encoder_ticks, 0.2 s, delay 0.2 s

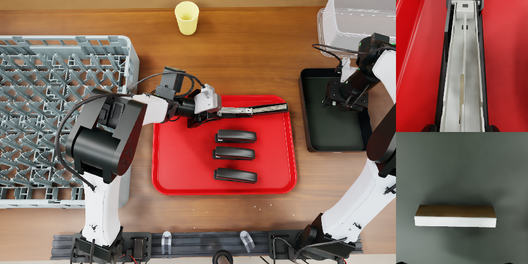R joints -20 125 92 -59 1 -5, 378 -379 38, -4 2 -100, -25 -97 -1, 51. L joints -19 129 66 5 54 55, 371 -34 16, 2 -87 -49, -100 -2 0, 29. Camera 64 30 785, 31 0 -95, -2 -100 0
1824,3470,3095,1377,2055,1989,51,1834,3519,2804,2107,2663,2668,29

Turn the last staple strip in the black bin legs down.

1825,3470,3099,1381,2055,1992,51,1829,3517,2791,2121,2666,2660,0
